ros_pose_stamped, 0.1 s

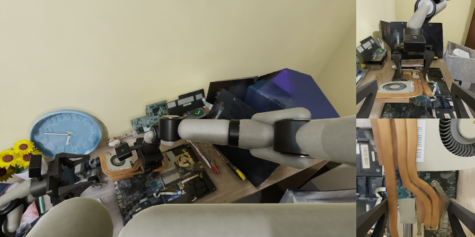R 392 184 128, -14 33 -93, 90 44 2, 68. L 321 331 222, 40 -92 0, -92 -40 -1, 89. Base. Camera 63 62 703, 70 0 -72, 0 -100 0
right_pose: {position: {x: 0.3917, y: 0.1840, z: 0.1284}, orientation: {x: -0.518, y: -0.836, z: -0.103, w: 0.150}}
right_gripper: {position: 0.0685}
left_pose: {position: {x: 0.3206, y: 0.3307, z: 0.2218}, orientation: {x: 0.590, y: -0.390, z: 0.593, w: 0.386}}
left_gripper: {position: 0.0894}
base: {forward: 0.0000, left: 0.0000, turn_left: 0.000}

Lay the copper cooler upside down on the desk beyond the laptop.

right_pose: {position: {x: 0.3994, y: 0.1775, z: 0.1546}, orientation: {x: -0.511, y: -0.814, z: -0.158, w: 0.226}}
right_gripper: {position: 0.0282}
left_pose: {position: {x: 0.3201, y: 0.3308, z: 0.2211}, orientation: {x: 0.591, y: -0.392, z: 0.589, w: 0.387}}
base: {forward: -0.0001, left: 0.0000, turn_left: 0.000}
